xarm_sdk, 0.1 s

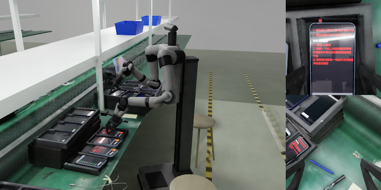R 475 -76 265, 68 19 -71, 26 -97 -1, 89. L 489 140 51, 35 -22 -91, -54 -84 0, 84. Base. Camera 616 1732 883, -20 -92 -34, -98 21 0
right.set_servo_cartesian([475.4, -76.4, 265.2, -179.3, -45.1, 14.6])
right.set_gripper_position(844)
left.set_servo_cartesian([489.4, 139.8, 51.1, -179.7, -24.3, -32.5])
left.set_gripper_position(795)
base.move(0.0, 0.0, 0.0)

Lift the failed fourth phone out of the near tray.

right.set_servo_cartesian([475.4, -76.2, 265.2, -179.2, -45.2, 14.6])
left.set_servo_cartesian([492.1, 140.2, 46.7, -179.5, -24.5, -32.5])
left.set_gripper_position(792)
base.move(-0.1, -0.1, 0.0)
